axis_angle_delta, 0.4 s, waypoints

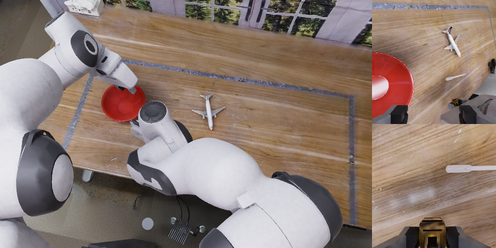R 415 147 72, -6 0 -100, -33 -95 2, 25. L 556 281 199, -16 -54 -82, -33 -76 57, 51. Camera 166 11 1022, 35 7 -94, 19 -98 0

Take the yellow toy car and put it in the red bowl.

right position: 3.7 -4.7 3.1; rotation: 0.04 0.30 -0.95 30.5; gripper: 2.0
left position: -0.3 -4.5 0.1; rotation: 0.17 0.67 0.72 31.3; gripper: 5.3
